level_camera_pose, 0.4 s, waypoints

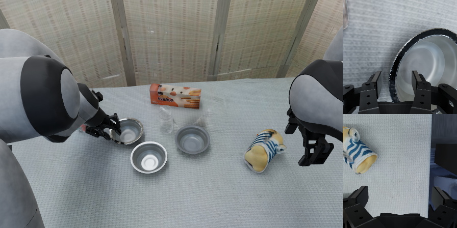R 296 488 327, -1 100 0, 3 0 -100, 85. L -242 754 572, 35 93 7, 91 -36 22, 41. Camera 794, -1 75 67, 100 1 0
R574622332499600500503500400085 L439689393535593507591464522041

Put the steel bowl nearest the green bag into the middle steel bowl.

L439690393536593507591464519041
